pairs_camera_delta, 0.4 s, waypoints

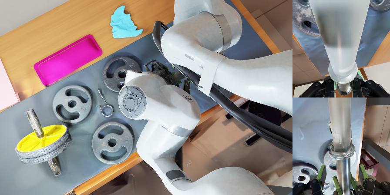R 118 -78 892, 3 51 86, 51 73 -45, 69. L 88 -57 893, 34 -19 92, -53 -85 2, 28. Camera 1005, 0 -26 -97

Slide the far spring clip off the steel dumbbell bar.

R: position x=+31 y=-28 z=-24 rotation rx=-3.4 ry=-15.6 rz=+6.9 grip=+1 | L: position x=-2 y=+0 z=+0 rotation rx=+0.2 ry=+0.5 rz=+0.3 grip=-28
